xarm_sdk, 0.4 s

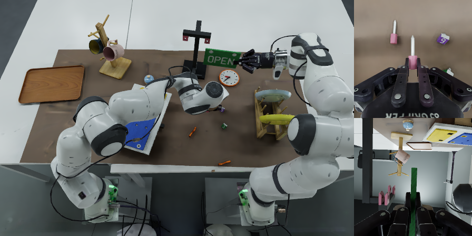R 552 -272 312, 15 96 -24, -99 14 -5, 8. L 409 -156 91, 27 -5 -96, -14 -99 1, 18. Camera -168 -4 1145, 44 1 -90, 2 -100 0
right.set_servo_cartesian([552.5, -272.2, 311.6, -167.9, 75.7, -86.2])
right.set_gripper_position(79)
left.set_servo_cartesian([409.0, -155.5, 90.9, 179.3, -15.8, -8.1])
left.set_gripper_position(170)

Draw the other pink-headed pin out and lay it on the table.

right.set_servo_cartesian([514.3, -324.3, 320.7, -166.9, 75.2, -85.0])
right.set_gripper_position(0)
left.set_servo_cartesian([402.3, -179.9, 54.8, 179.8, -16.0, -8.6])
left.set_gripper_position(1)
